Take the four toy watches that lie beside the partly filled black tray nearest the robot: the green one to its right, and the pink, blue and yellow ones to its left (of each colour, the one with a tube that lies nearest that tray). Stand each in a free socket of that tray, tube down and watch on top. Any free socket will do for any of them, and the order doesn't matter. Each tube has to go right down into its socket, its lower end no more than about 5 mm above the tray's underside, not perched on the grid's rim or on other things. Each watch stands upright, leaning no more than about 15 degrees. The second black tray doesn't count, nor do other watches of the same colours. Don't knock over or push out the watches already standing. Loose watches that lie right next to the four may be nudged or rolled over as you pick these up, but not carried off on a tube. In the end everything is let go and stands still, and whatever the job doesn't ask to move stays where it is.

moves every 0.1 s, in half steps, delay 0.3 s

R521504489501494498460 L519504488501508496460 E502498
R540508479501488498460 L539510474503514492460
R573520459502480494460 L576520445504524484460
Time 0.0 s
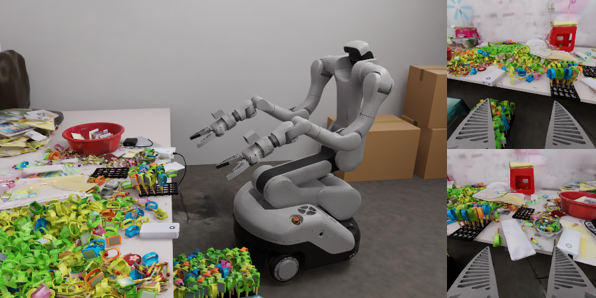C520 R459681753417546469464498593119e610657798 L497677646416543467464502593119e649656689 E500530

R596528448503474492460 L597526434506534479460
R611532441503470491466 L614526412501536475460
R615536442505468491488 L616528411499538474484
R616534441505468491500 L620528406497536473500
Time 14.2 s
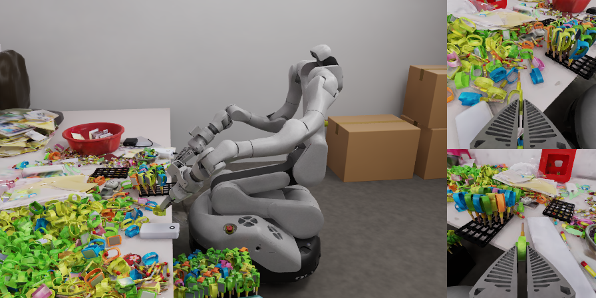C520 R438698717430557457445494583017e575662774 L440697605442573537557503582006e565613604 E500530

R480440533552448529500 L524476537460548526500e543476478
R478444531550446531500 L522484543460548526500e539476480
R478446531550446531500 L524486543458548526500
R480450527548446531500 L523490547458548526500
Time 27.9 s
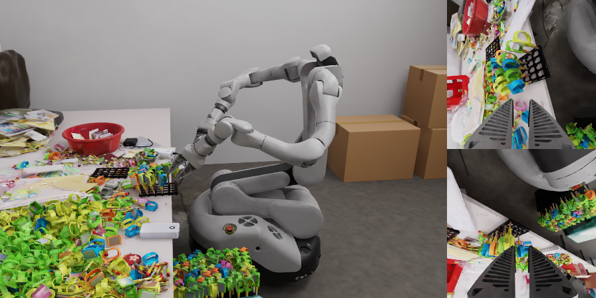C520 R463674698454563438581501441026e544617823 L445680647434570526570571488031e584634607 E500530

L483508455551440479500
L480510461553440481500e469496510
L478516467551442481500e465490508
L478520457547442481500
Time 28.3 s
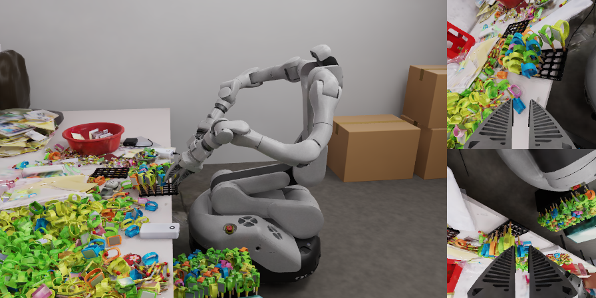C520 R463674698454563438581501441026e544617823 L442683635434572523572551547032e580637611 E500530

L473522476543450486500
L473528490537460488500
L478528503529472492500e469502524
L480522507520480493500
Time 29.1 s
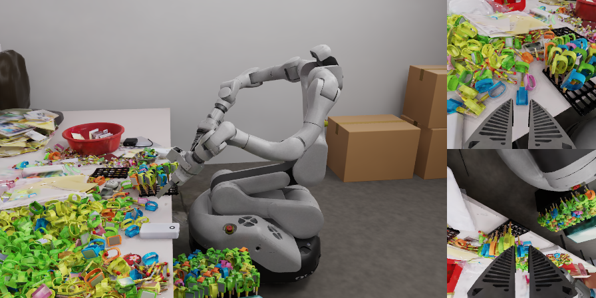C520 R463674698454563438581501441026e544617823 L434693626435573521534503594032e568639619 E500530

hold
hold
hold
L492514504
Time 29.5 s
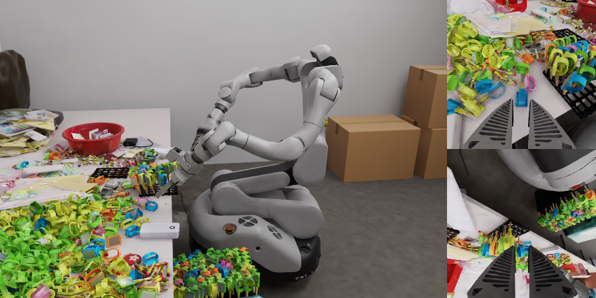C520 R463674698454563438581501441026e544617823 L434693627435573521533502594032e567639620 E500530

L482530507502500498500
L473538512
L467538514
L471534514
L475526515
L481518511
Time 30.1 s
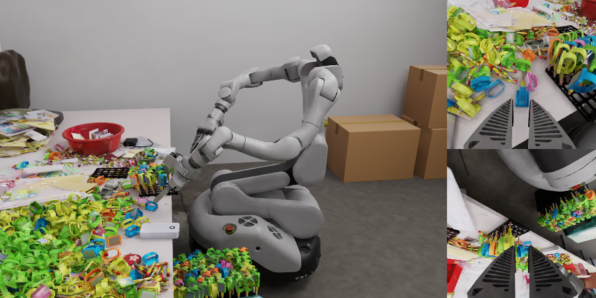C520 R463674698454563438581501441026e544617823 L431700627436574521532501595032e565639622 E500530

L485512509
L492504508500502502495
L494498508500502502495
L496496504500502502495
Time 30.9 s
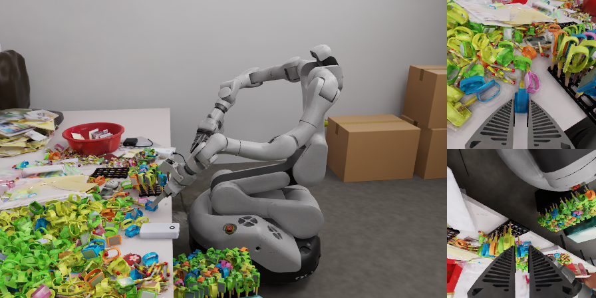C520 R463674698454563438581501441026e544617823 L426706629436573522532500595026e561638625 E500530

L498496502500502500495
L500498502500500500495
L500498502500500500495
L500500502500500500495
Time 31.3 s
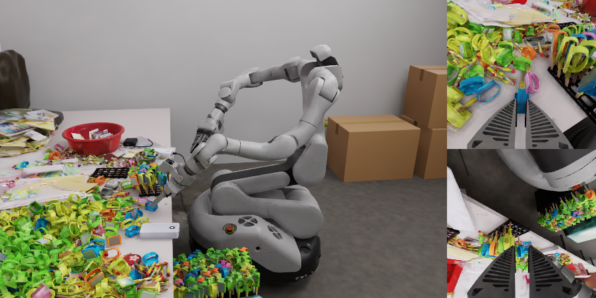C520 R463674698454563438581501441026e544617823 L426706629436573522533501594017e561638624 E500530

L502502500500500500508
hold
hold
hold
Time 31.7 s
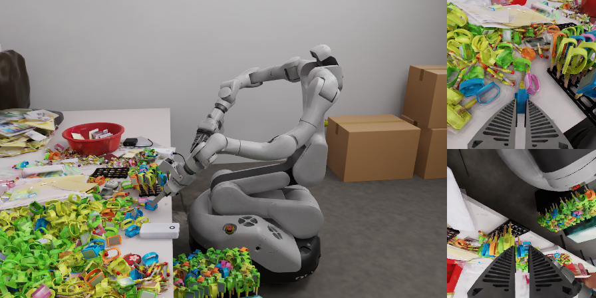C520 R463674698454563438581501441026e544617823 L426705630435573522533501594016e561638624 E500530

hold
L500474500
L502448498498502502500
L508412494484518507500
L513392489469532512500
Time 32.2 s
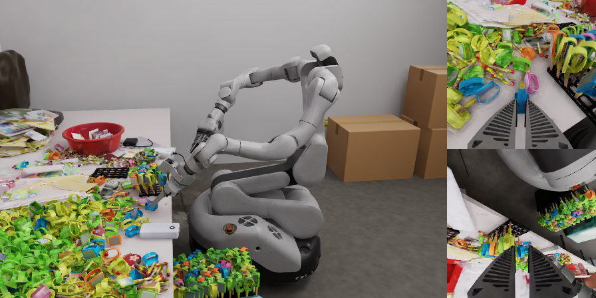C520 R463674698454563438581501441026e544617823 L426705630435573522533501594016e561638624 E500530

L521404485461546524500
L525424487458554532500
L532446494458556536500
L534450496458556540500e583480443
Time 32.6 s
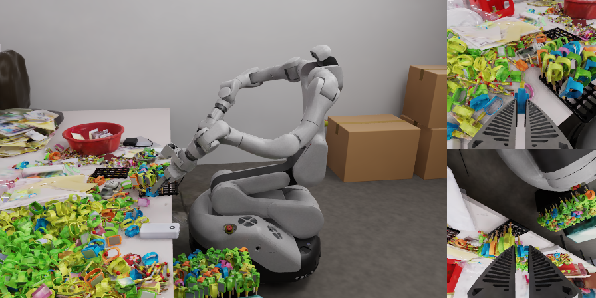C520 R463674698454563438581501441026e544617823 L428688631434571524547515587016e565635618 E500530

L536458500456554542500e579474448
L534458494453552543500
L536462506453550543500
L536466508453550543500
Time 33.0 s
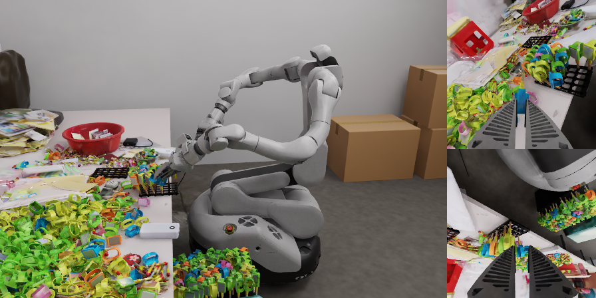C520 R463674698454563438581501441026e544617823 L432676631428562531565547559016e577633608 E500530

L535476514450548539500
L531476516448546539500
L530480528446546537500
L532488536444548535500
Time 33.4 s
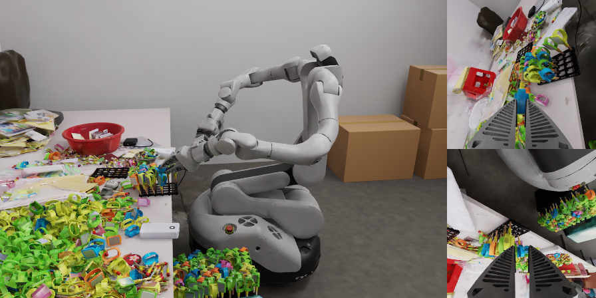C520 R463674698454563438581501441026e544617823 L438666632422548541556582510016e589627601 E500530

L529492546442548533500
L525494550440546531500
L525498560440548527500
L524502566441548523500
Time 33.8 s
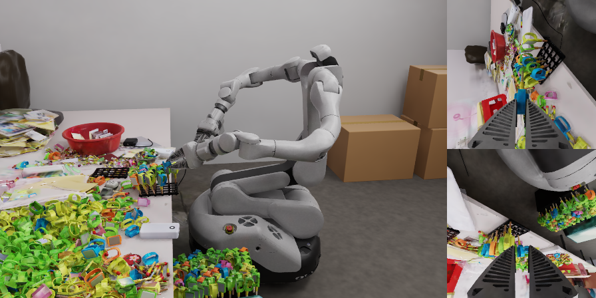C520 R463674698454563438581501441026e544617823 L443662637425545548528588461016e589620598 E500530

L520504567443550523500
L518504569443552523500
L514504567445552521500
L508500567447552523500
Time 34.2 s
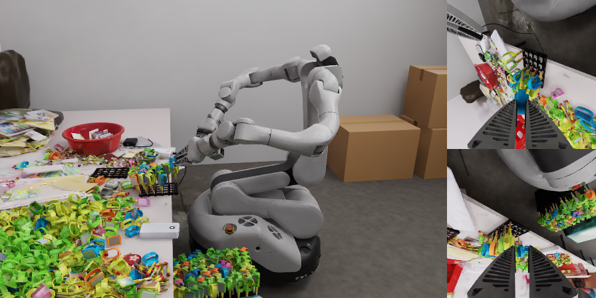C520 R463674698454563438581501441026e544617823 L448665649433553552494565424016e586614596 E500530

L500500562451550523500
L495500560457548524500e454460505
L473506551469536522500e455476511
L454510541477526523500
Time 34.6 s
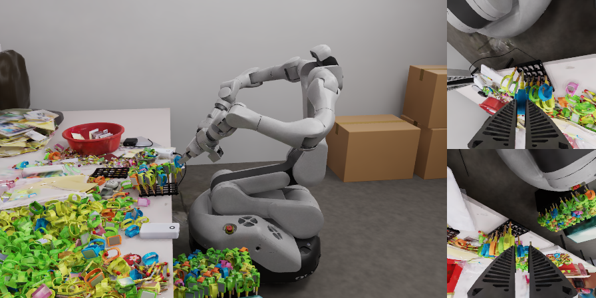C520 R463674698454563438581501441026e544617823 L452670663444565552456530415016e578609597 E500530

L464526530487516513500
L477536517496508508500
L486530503
L496528502
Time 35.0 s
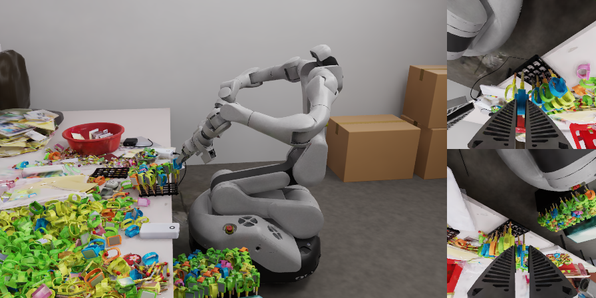C520 R463674698454563438581501441026e544617823 L449675673448569550435505425016e570606599 E500530

L500516500
L500508498
hold
hold
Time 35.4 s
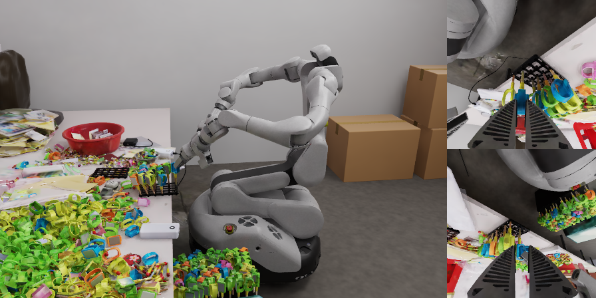C520 R463674698454563438581501441026e544617823 L446680674447568550433503426016e569608601 E500530

hold
hold
hold
hold
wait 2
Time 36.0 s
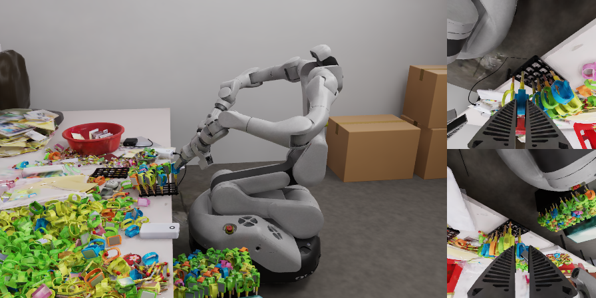C520 R463674698454563438581501441026e544617823 L446681674447568550433502426016e569608601 E500530

hold
L500502500
L498504500
L498506500
hold
L500502502
hold
L500502502
L500502502
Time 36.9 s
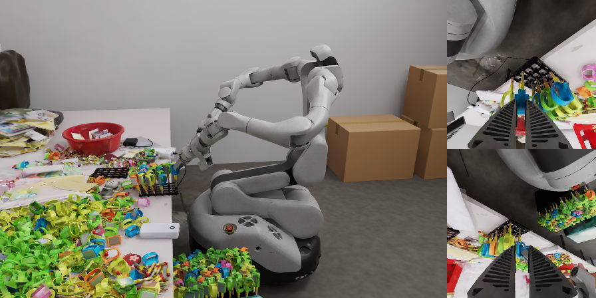C520 R463674698454563438581501441026e544617823 L446682674447568550433502426016e569609601 E500530

L500504500
hold
L500504500
hold
L500504500
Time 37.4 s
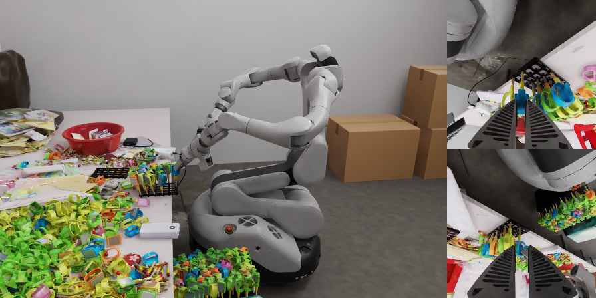C520 R463674698454563438581501441026e544617823 L446683674447568550433502426016e569609601 E500530

L498506500
L498508500
L500508500
L500508500
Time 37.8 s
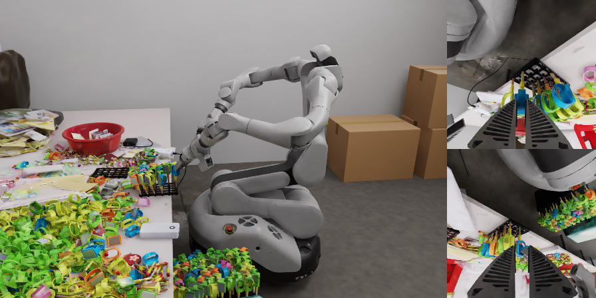C520 R463674698454563438581501441026e544617823 L446684674447568550433502426016e569609601 E500530

L500508500
L500508502
L500504502
hold
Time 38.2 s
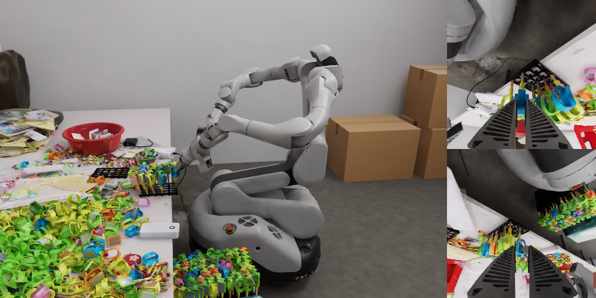C520 R463674698454563438581501441026e544617823 L446685674447568550433502426016e569610601 E500530

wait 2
L500498500500500500514
L500500500500500500510
L500500500500500500505
hold
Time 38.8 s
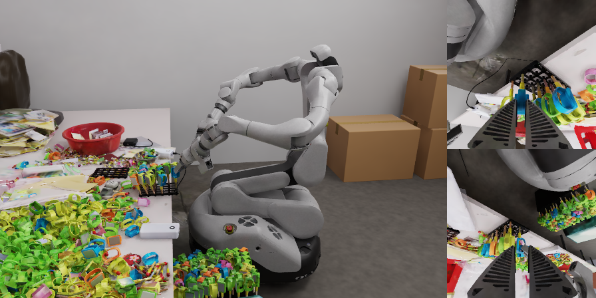C520 R463674698454563438581501441026e544617823 L446686674447568550433502426016e568610601 E500530

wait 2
L515480487
L530462474502498498500
L537452456513482487500
L537458442521466475500
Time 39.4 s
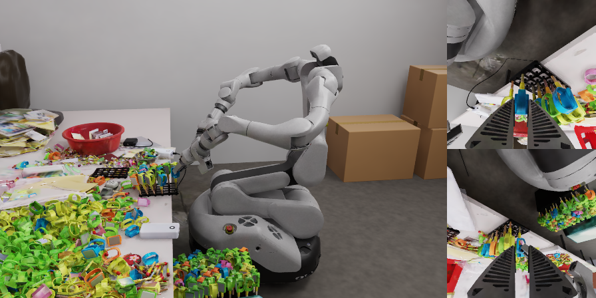C520 R463674698454563438581501441026e544617823 L447686674447568550433502426026e569609601 E500530

L519484445530452468500
L501508454534444462500
L492520463538442460500
L488516469540442462500e489526511
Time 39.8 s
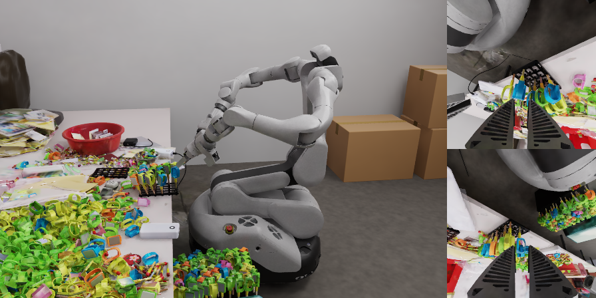C520 R463674698454563438581501441026e544617823 L451675666445567550447518417026e575606598 E500530

L484516471542442462500e491518510
L472508460542438466500
L468502462542438468500
L474512464542440468500
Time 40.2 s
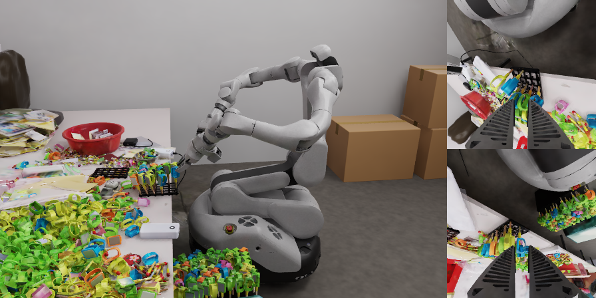C520 R463674698454563438581501441026e544617823 L449677658444569546493551414026e575612599 E500530

L474510466542438468500
L474510466544438468500
L476510471544438470500
L476510471544438470500
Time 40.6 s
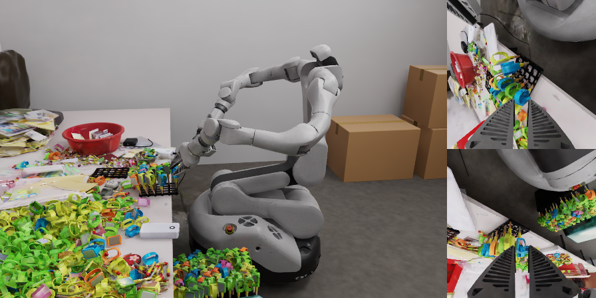C520 R463674698454563438581501441026e544617823 L443678650441570541540569440026e574617601 E500530

L477508475546438471500
L475506475548438473500e489512511
L475506477548438475500e485504509
L472500466543438476500
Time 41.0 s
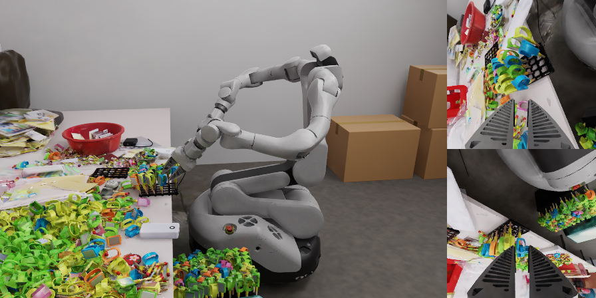C520 R463674698454563438581501441026e544617823 L438680643439571535572568487026e574624604 E500530

L468498470545438477500
L467502476547438477500
L467510482547438479500
L465514486547438481500e454500531
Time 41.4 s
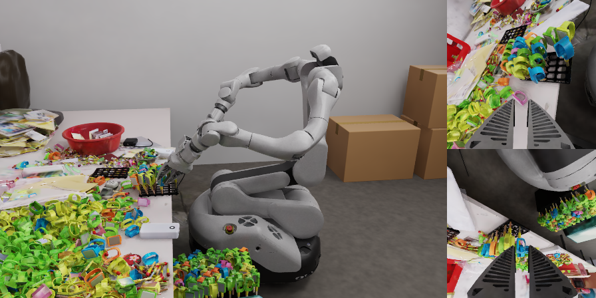C520 R463674698454563438581501441026e544617823 L433683637438572530577550541026e571627608 E500530

L466520494541448482500e456496530
L468522492535458484500
L470518504527470492500
L475520513520478495500
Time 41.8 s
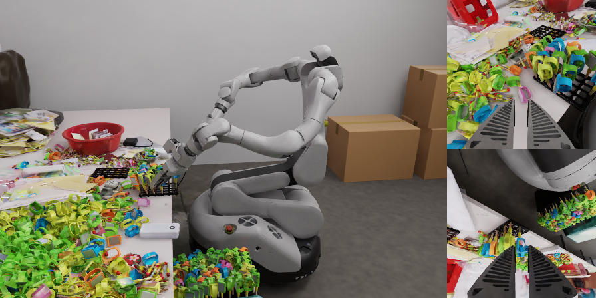C520 R463674698454563438581501441026e544617823 L427687632437573526555519581026e563629614 E500530

L485510513510490497500
L494498508
L496490502
L498494502
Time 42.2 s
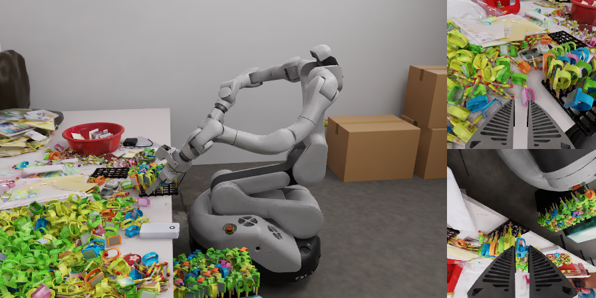C520 R463674698454563438581501441026e544617823 L423692632437573525538502592026e557629619 E500530

L498494502
L498494502
hold
hold
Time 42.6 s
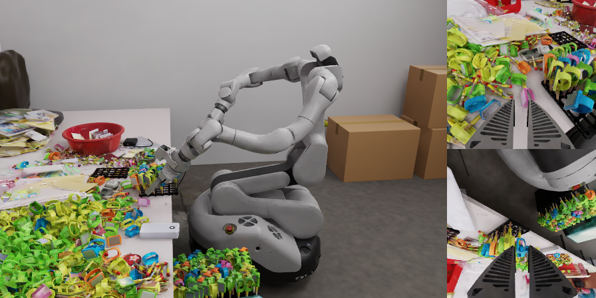C520 R463674698454563438581501441026e544617823 L422692632437573525538501593026e556629620 E500530

hold
L495512510502490500500
L491524518502480500500
L484540527500482500500
L481548525500484500500
L479546517500490500500
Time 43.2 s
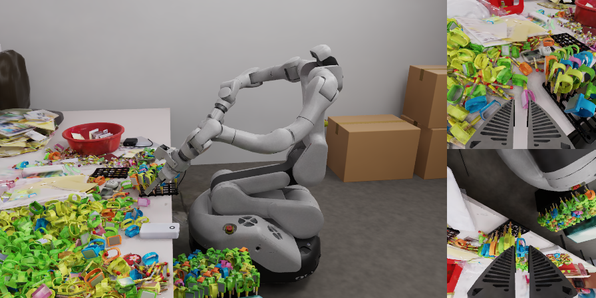C520 R463674698454563438581501441026e544617823 L421692632436573523535501593026e556630621 E500530

L479540513
L480524503
L482514499
L488504497498500502495
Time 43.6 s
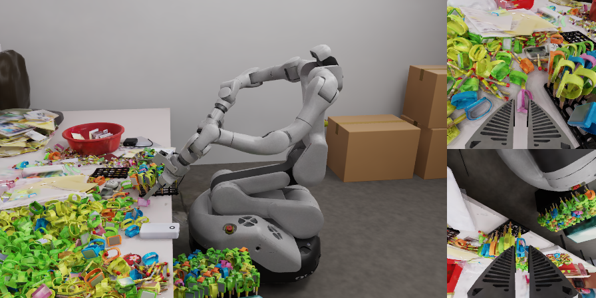C520 R463674698454563438581501441026e544617823 L418702637434573517525500597026e554635629 E500530

L492498498498500502495
L494496498498500502495
L496498498498500502495
L496496496498500502495
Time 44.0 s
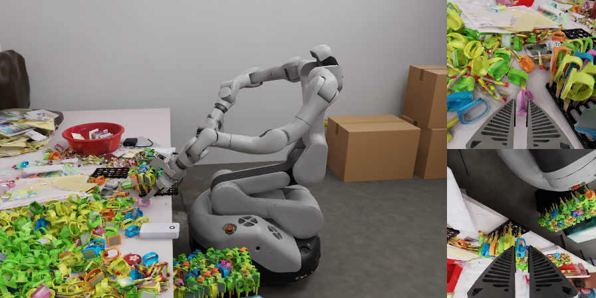C520 R463674698454563438581501441026e544617823 L416705638434573517525500597022e553634630 E500530

L496496496498500502495
L496498498500502502495
L498500498500500502495
L502500498500500500495
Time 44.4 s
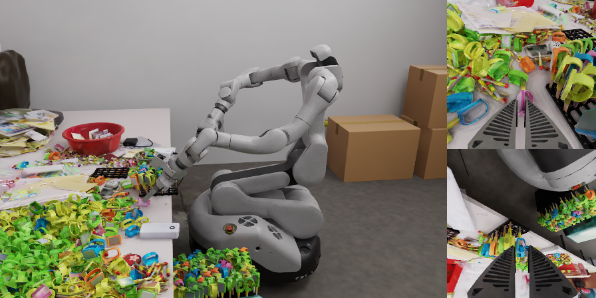C520 R463674698454563438581501441026e544617823 L416704638434573517525500597014e552634630 E500530

L502500500500500500495
L502502500500500498495
L502502500500500498495
L502502500500500500495
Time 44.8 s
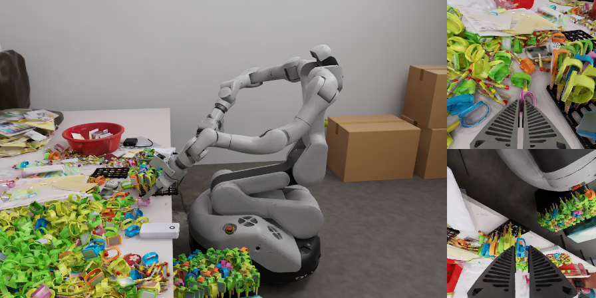C520 R463674698454563438581501441026e544617823 L415704637433573516525501597006e553634630 E500530

L502502500500500500508
hold
hold
hold
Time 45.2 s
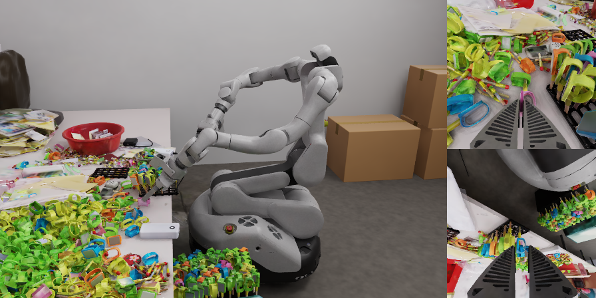C520 R463674698454563438581501441026e544617823 L415704637433573516525501597006e552634630 E500530

L516500495
L533498492
L545498487
L549500487
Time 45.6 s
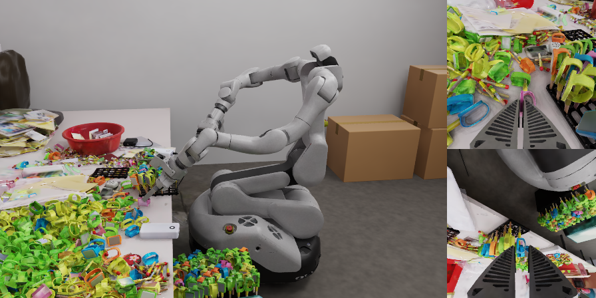C520 R463674698454563438581501441026e544617823 L415704637433573516525501597006e553634630 E500530

L541492490
L530482494
L520454495498502502500
L516432495496506502500
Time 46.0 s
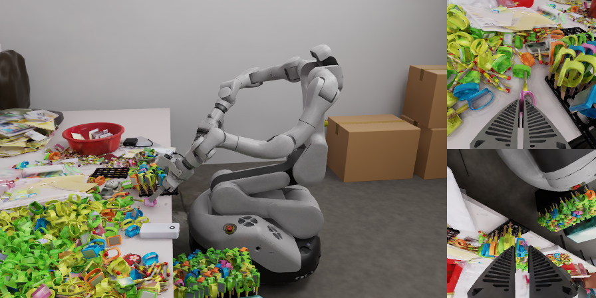C520 R463674698454563438581501441026e544617823 L423703635434573516525501597006e560639627 E500530

L512414495479526509500
L511400491463542516500
L515410483456552528500
L523426481454556533500
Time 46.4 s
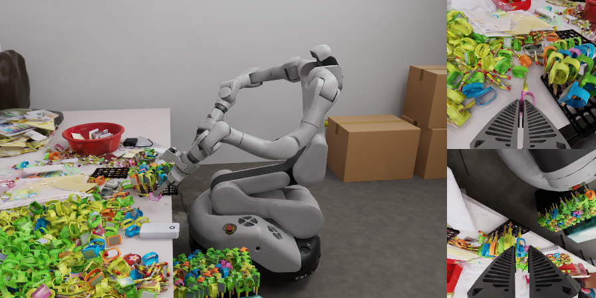C520 R463674698454563438581501441026e544617823 L428697635434573517527502596006e563639624 E500530

L533448486454558535500
L536454494456558536500
L538462496454556537500
L538462498454556539500
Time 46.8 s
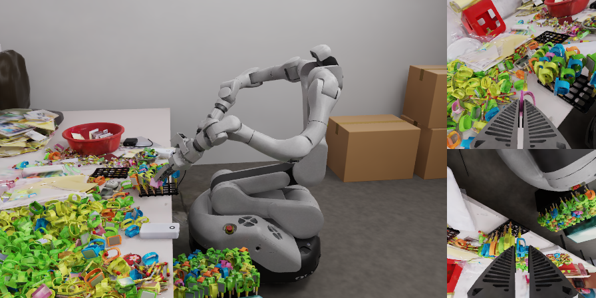C520 R463674698454563438581501441026e544617823 L430679632428567520553533578006e572633611 E500530

L536468500452554539500
L536472500450552539500
L535476510448550537500
L535478514448550535500
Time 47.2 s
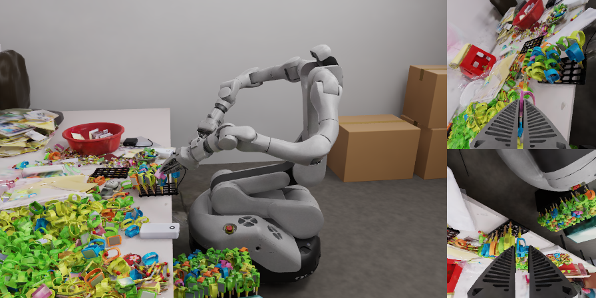C520 R463674698454563438581501441026e544617823 L436669630422554531562568539006e588629602 E500530

L535482524446550533500
L534486530444550531500
L532488540444550529500
L530492542442550527500
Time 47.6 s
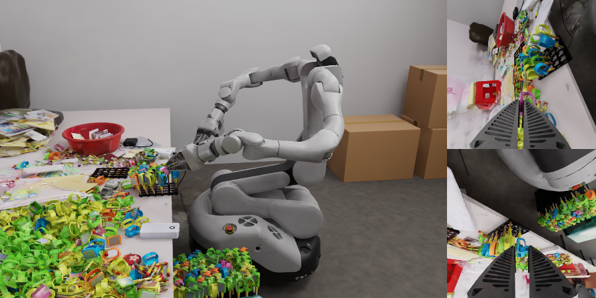C520 R463674698454563438581501441026e544617823 L442663630420545540545589490006e594621597 E500530

L527500550442550525500
L527502558443552523500
L526506564445554519500
L524504564445554519500
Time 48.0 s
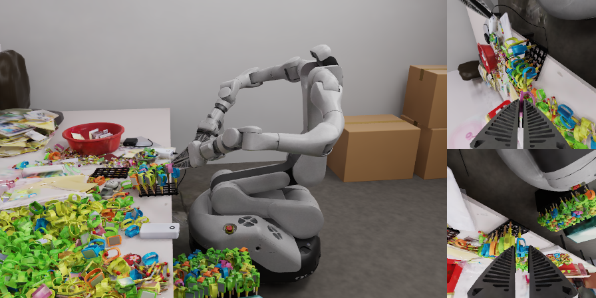C520 R463674698454563438581501441026e544617823 L448663636427549547512578438006e592612595 E500530

L517502561447554521500
L514504563447556521500
L509502561453552521500
L499496558459550522500
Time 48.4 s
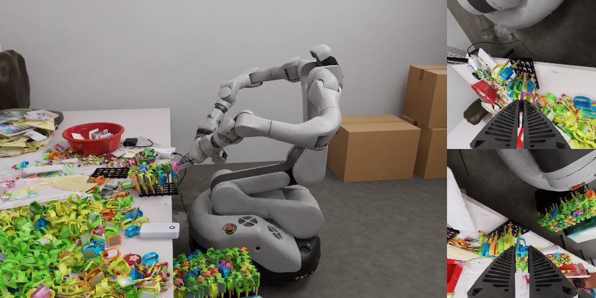C520 R463674698454563438581501441026e544617823 L453668647438560550475546415006e587606594 E500530

L479510553471538520500
L463516550481528519500
L472530540489518511500
L483536525496510508500
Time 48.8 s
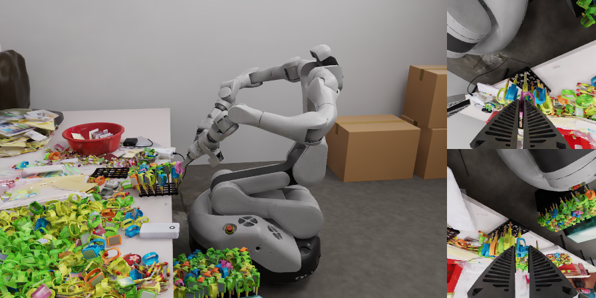C520 R463674698454563438581501441026e544617823 L455673656447569549444516418006e581602595 E500530

L493530514
L501528510
L504518506
L504508504
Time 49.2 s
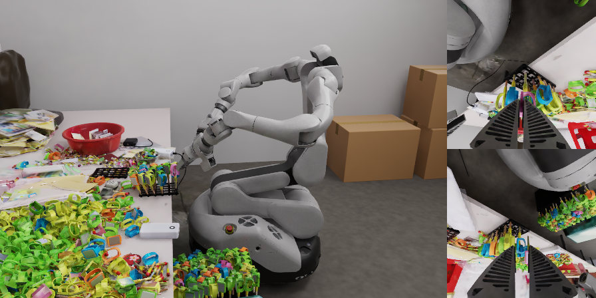C520 R463674698454563438581501441026e544617823 L449679662447569549433501426006e575605597 E500530

L502502504
L502502504
L502502504
hold
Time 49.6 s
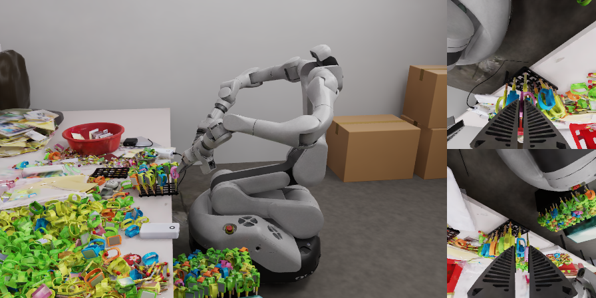C520 R463674698454563438581501441026e544617823 L450682663447568550432501426006e575606598 E500530

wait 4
L502500500
L502502498
L502504498
L502506498
L502506498
L502506498
L502506498
